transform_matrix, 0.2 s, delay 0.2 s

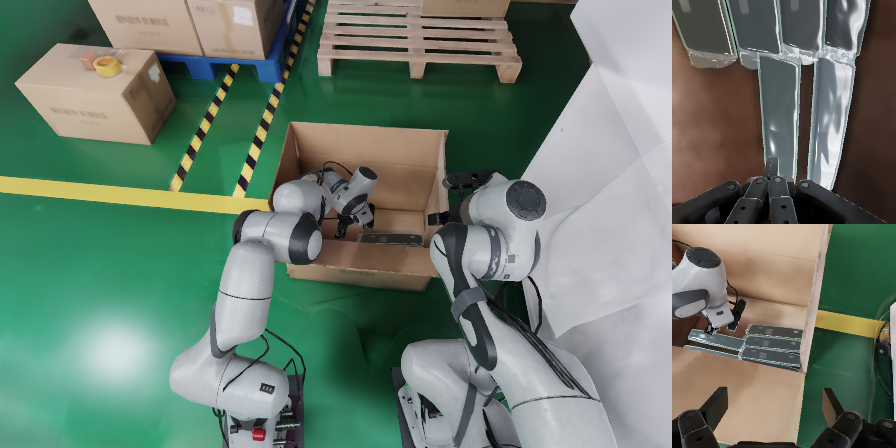R 349 -300 583, 50 2 -87, 2 -100 -1, 88. L 600 -16 147, -8 30 -95, -97 18 14, 0. Camera -166 18 1354, 56 -2 -83, -6 -100 -2
right matrix: 0.867 0.022 0.497 0.349 0.014 -1.000 0.020 -0.300 0.498 -0.010 -0.867 0.583; gripper: 0.088
left matrix: -0.215 -0.973 -0.081 0.600 -0.935 0.181 0.305 -0.016 -0.282 0.141 -0.949 0.147; gripper: 0.000

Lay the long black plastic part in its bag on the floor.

left matrix: -0.213 -0.975 -0.063 0.594 -0.942 0.188 0.279 -0.010 -0.260 0.119 -0.958 0.108; gripper: 0.053
